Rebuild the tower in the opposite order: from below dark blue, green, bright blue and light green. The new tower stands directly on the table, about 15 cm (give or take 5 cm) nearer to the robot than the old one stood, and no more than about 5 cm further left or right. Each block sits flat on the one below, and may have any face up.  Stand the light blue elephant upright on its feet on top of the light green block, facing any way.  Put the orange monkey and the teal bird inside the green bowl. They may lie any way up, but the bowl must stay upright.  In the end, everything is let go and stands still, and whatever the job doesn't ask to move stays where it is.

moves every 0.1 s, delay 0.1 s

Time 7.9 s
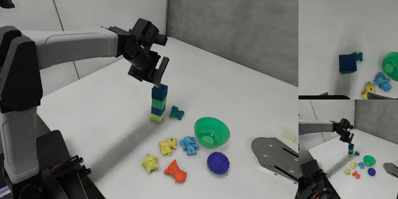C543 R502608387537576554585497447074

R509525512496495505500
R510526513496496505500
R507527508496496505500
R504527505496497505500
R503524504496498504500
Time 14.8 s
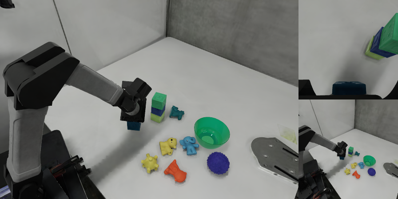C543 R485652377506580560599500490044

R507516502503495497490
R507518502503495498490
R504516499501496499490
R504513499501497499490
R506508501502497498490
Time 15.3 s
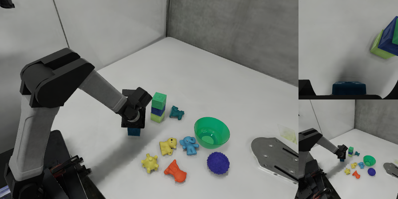C543 R485663377503580560600500495044

R506507501502497499490
R506507501
R506507501
R507505503502498498490
R507505502502498498490
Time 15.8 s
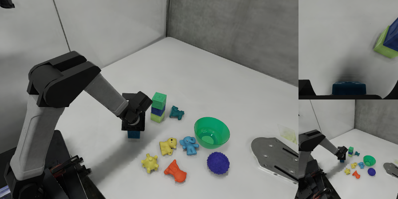C543 R485667376501580560600501497044

R507503502502498498490
R507500502
R507498502
R508497502
R507497502
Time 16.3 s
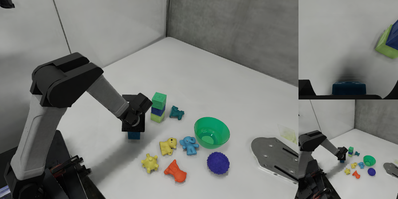C543 R484669377500580560600501499044

R507497502
R506498502
R505498502
R504498502
R503498503
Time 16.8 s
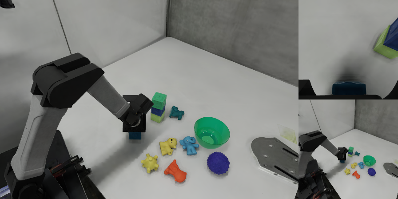C543 R486669376501579561600500499044

R503498503
R503498503
R503498503
R502498502
R501499501
hold
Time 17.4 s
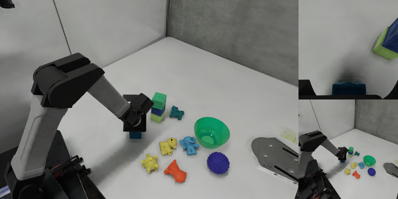C543 R486668377501579562600499499044

hold
R500504501
R500509502
R499512501
R498512500
R498507500
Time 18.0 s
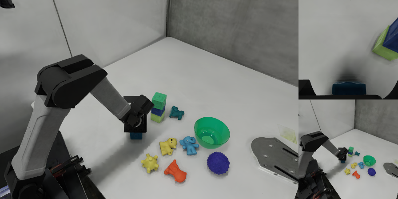C543 R487671377501578562600499499044

R499502500
hold
hold
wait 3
R499500501500499500532
R499500501500499500532
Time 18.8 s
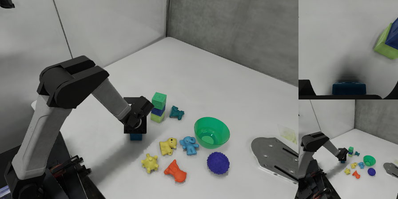C543 R486672377501579562600499499044

R500500500499500500529
R499501499499500500509
R499501498
R499501498
R499501498
R499486498499502501500
R499470498498505501500
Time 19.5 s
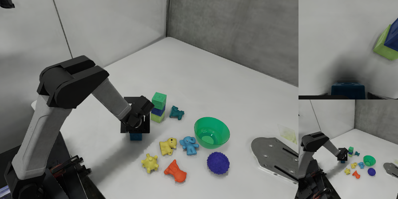C543 R486672377501579562600500500075

R503445501499508499500
R511420508502511495500
R518410515503513494500
R523411518503515494500
R529426520501517495500
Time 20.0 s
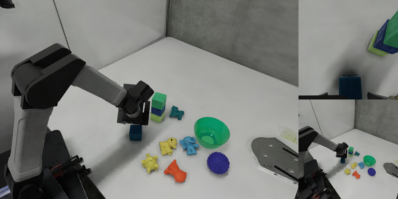C543 R486652376503582557599503490075

R534438521500518497500
R537456523500516497500
R537471523500514498500
R523494512498511500500
R518505507497509502500
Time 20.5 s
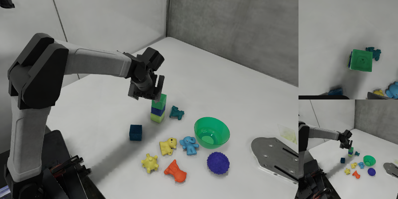C543 R500630387517580557596498474075

R517505507497509502500
R520499511498508501500
R517497509499507500500
R514500508499506500500
R510505506499505500500
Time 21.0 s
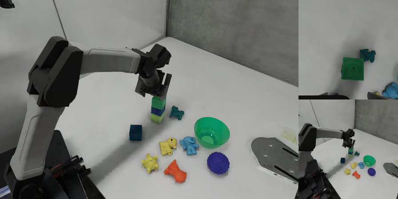C543 R505630390520582554594499467075

R508508505498504501500
R507508504498504501500
R507506505499503501500
R507505505499503500500
R506505505499503500500
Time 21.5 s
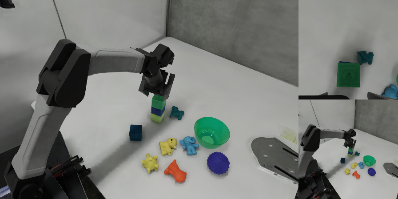C543 R509632393521582553593499464075

R504505503499503500500
R501504501
R500503500
R500502500
R500502501
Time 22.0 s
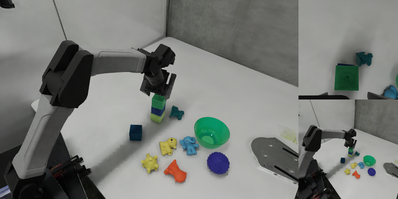C543 R510633394522582553593498463075

R500502501
R500502501
R499502501
hold
hold
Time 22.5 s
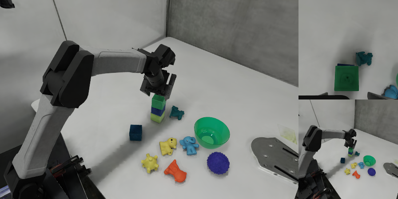C543 R510633394523582552592499462075

hold
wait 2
R502509505
R505518511
R506528515500501501500
R506532518
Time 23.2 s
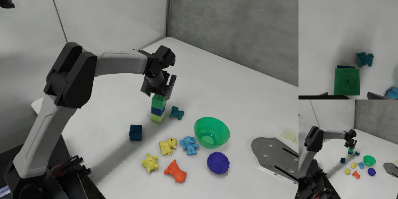C543 R511636396522583552592499462075

R506526516
R507518514
R506506509
R506498506
R504495504502501498487
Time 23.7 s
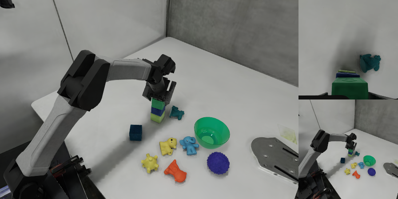C543 R512647401521584550592500461075

R504496504502501498487
R503497503
R502497502
R501498502
hold
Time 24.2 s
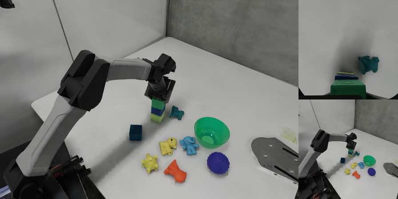C543 R513646402523583551592499460061

hold
hold
R500499499500500500460
R500499499500500500460
R500499499500500500460
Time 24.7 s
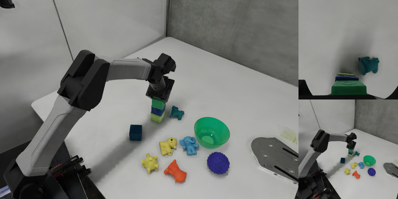C543 R513646402523583552592499460047

R500499499500500500460
R500499499500500500460
R500499499500500500460
R500486498499498500490
R499472498499497500490
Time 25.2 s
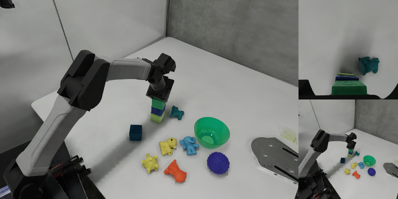C543 R513646402523583551592499460045

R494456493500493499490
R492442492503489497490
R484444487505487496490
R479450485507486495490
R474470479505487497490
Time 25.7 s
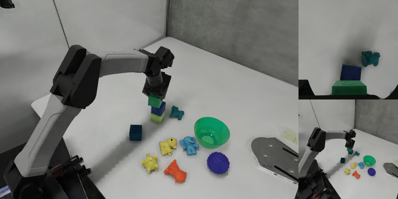C543 R508636397517585550595500468045

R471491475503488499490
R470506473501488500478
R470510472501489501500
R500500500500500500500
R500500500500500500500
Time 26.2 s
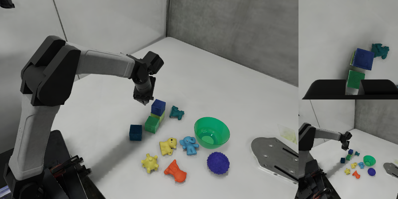C543 R497637387511585552598500480000

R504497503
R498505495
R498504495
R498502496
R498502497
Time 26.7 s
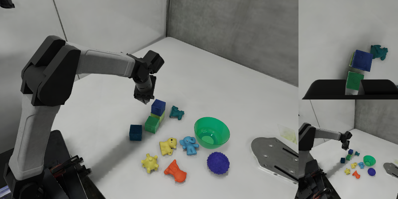C543 R498636388512584553598499479000

R500513493500503500517
R503523490501506500517
R502533485501509501534
R505535483501512501517
R504526485500510502509
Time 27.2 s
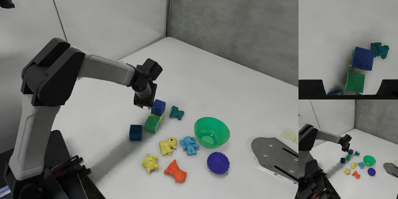C543 R498644387516582555597497475034

R502525486499509503518
R503526489500508502521
R502529487499508502509
R500529486498507503500
R499527487498506504517
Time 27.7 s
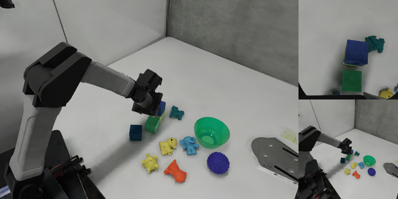C543 R500651384523580555594497466058

R500523490498506503517
R501520491499505503506
R500520491498505503500
R500520491498504503500
R500520491498504502500
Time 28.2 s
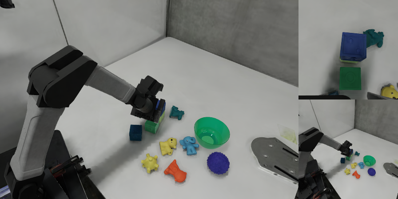C543 R501656382525580554592498461074

R499520491499504502500
R499517491498504503500
R498514492498503503500
R499512493498502503500
R499511494498502502500
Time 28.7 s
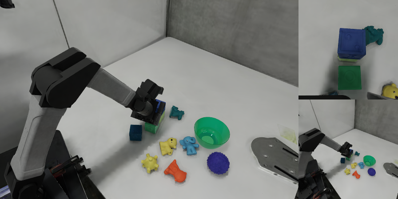C543 R501658381526580554591498459074

R499511494498502502500
R499511494498502502500
R499509495
R500505497
hold
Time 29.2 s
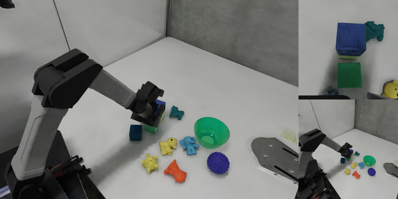C543 R500661380526581553590499457074

hold
hold
R504509507500499500500
R508517513
R512524520501498500500
R516522526502497498500
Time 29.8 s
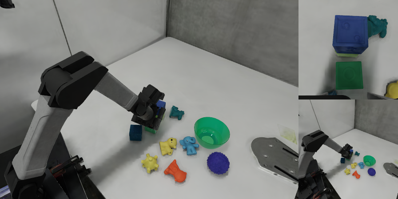C543 R501666380524582551590500457074

R515517524502497498500
R511513521501497498500
R506505516501497498500
R503499513501498498500
R503495511502498498487
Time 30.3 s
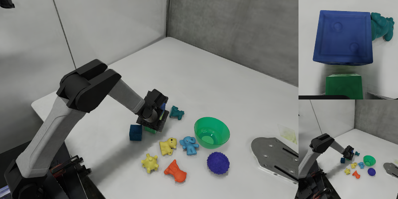C543 R505674384524582551590500457074

R503493511502498498487
R503493511502498498500
R504494511502498498500
R503494510501498498500
R501496507
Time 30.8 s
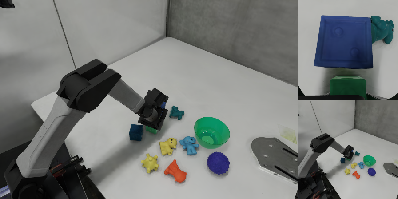C543 R506674386525582552591500458060

R499499502
hold
R500501498500499500460
R500501498500500500460
R499501498500500500460
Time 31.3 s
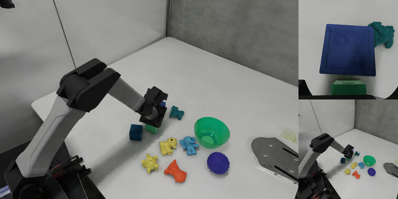C543 R506673388525581553591499459048

R499501498500500500460
R499501498500500500460
R499501498500500500460
R499487497500498500490
R498472496500496500490
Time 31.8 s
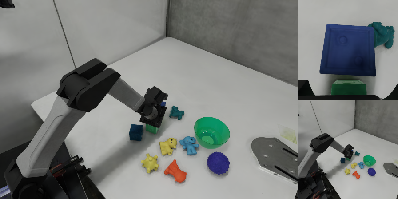C543 R506673388525581553591499459045

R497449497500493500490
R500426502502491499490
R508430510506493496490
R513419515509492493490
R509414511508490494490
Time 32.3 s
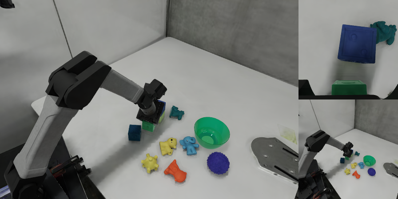C543 R502662384517585549594501466047

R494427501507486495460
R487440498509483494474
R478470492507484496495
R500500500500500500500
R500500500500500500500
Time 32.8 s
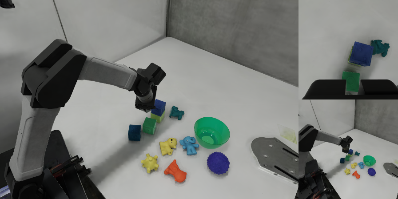C543 R499644383512582555598499481000

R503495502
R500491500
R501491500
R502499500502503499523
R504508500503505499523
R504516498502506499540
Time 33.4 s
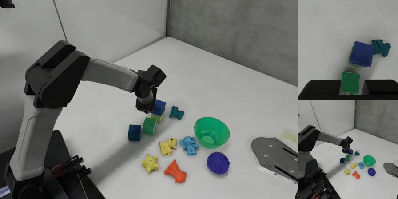C543 R499646384512582555598499481005

R501520495500507501526
R501522493499508502516
R500520493499507503500
R500517493499507503523
R501514494499506502523
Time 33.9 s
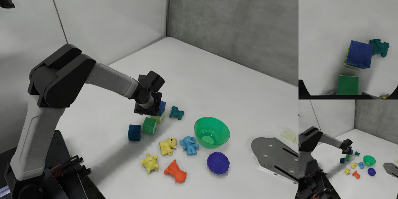C543 R501651385517580558597497476052

R502513494499506502511
R502513493499506502500
R501514493499506502500
R501513493499505502500
R500510493499504502500
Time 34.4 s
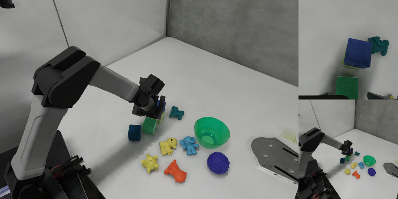C543 R502655385519579558596497472074

R500507493499504502500
R500504494499504502500
R500504495499503501500
R500504495499503501500
R500504495499503501500
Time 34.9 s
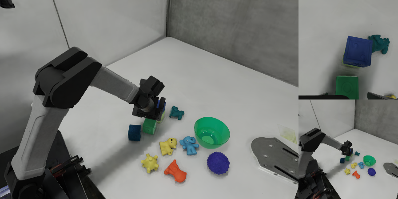C543 R502656384520579557596497471074

R500503495
R501502497
hold
hold
hold
